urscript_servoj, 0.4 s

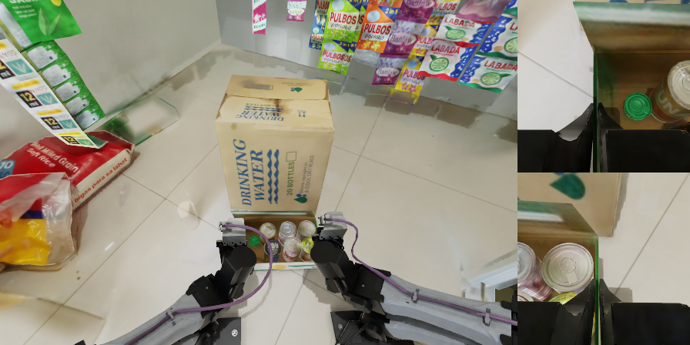R joints 55 48 14 3 52 24, 231 -117 100, 94 -2 -33, -1 -100 2, 3. L joints -49 42 9 4 -45 -21, 231 133 88, 94 -1 -34, -1 -100 -1, 3. Camera -81 65 797, 63 -1 -78, -5 -100 -2
servoj([0.9586, 0.8422, 0.2374, 0.0485, 0.9049, 0.4268]) # right
rq_move(245) # right
servoj([-0.8526, 0.7296, 0.1621, 0.0666, -0.7811, -0.3584]) # left
rq_move(245) # left

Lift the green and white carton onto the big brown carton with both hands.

servoj([0.9626, 0.8303, 0.2201, 0.0905, 0.9266, 0.4310]) # right
rq_move(255) # right
servoj([-0.8582, 0.7269, 0.2031, 0.0530, -0.8020, -0.3206]) # left
rq_move(255) # left
